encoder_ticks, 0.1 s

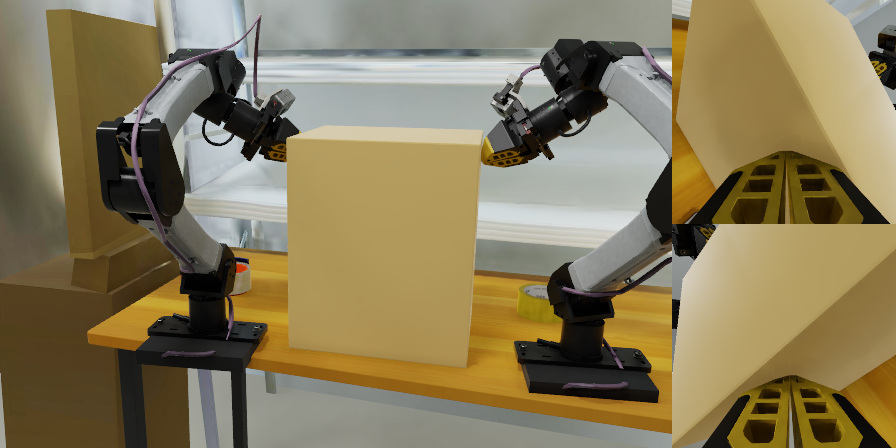R joints 25 42 71 -80 -43 1, 69 -152 329, 13 82 -56, 70 -48 -53, 0. L joints -5 40 68 -82 54 0, 96 168 327, 28 -83 -48, -51 -55 66, 0. Camera -970 -60 461, 96 15 -24, 15 -99 1
2331,2521,2859,1136,1555,2055,0,1996,2506,2819,1116,2659,2046,0

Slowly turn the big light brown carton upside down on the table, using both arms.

2310,2515,2859,1099,1552,2051,0,2011,2495,2823,1088,2650,2042,0
